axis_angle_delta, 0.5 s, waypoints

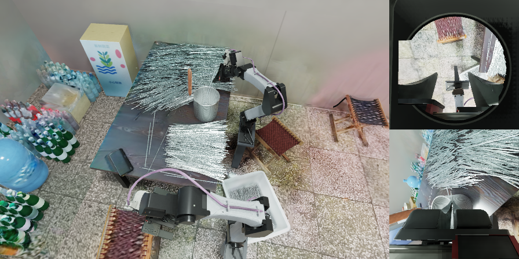R 238 -490 686, 74 -33 -58, -67 -46 -59, 2. L 281 348 805, 49 -2 -87, -1 -100 2, 87. Camera 148 500 1594, 12 -56 -82, -98 -21 0

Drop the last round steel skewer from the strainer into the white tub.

right position: -0.6 0.2 4.6; rotation: -0.40 0.84 -0.36 10.4; gripper: 0.0
left position: 0.0 0.0 0.0; rotation: 0.08 -0.98 0.16 0.1
